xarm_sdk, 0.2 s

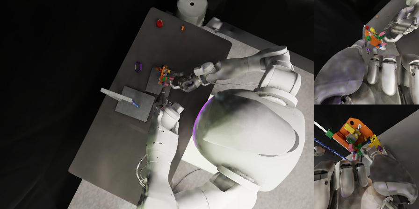R 381 -145 124, 96 18 19, 17 -98 7, 11, tips -47 -78 195, -45 -94 194, -29 -70 100, -9 -76 95, 8 -85 85. L 383 -48 230, 15 -94 -32, -6 31 -95, 23, tips -45 81 193, -43 110 193, -23 78 97, -4 79 90, 17 85 83. Camera 347 107 1089, 4 -9 -100, -90 -44 0
right.set_servo_cartesian([380.9, -144.7, 124.1, 20.9, -78.0, 169.0])
right.set_gripper_position(99)
right.move_thumb(-47.4, -77.8, 195.0)
right.move_index(-45.4, -93.9, 194.5)
right.move_middle(-29.2, -70.3, 100.1)
right.move_ring(-9.1, -75.6, 95.2)
right.move_little(8.5, -85.0, 84.8)
left.set_servo_cartesian([382.8, -48.1, 229.7, -108.5, -0.3, -170.9])
left.set_gripper_position(196)
left.move_thumb(-44.8, 80.8, 193.0)
left.move_index(-42.7, 110.3, 192.5)
left.move_middle(-23.4, 77.7, 97.2)
left.move_ring(-3.7, 78.7, 90.5)
left.move_little(16.5, 85.3, 83.2)

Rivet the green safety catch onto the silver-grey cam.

right.set_servo_cartesian([381.2, -147.0, 120.9, 30.6, -77.2, 159.6])
right.set_gripper_position(0)
left.set_servo_cartesian([382.9, -48.0, 229.8, -108.5, -0.4, -170.9])
left.set_gripper_position(213)
left.move_thumb(-44.4, 81.7, 192.7)
left.move_index(-42.6, 110.2, 192.5)
left.move_middle(-23.5, 77.7, 97.1)
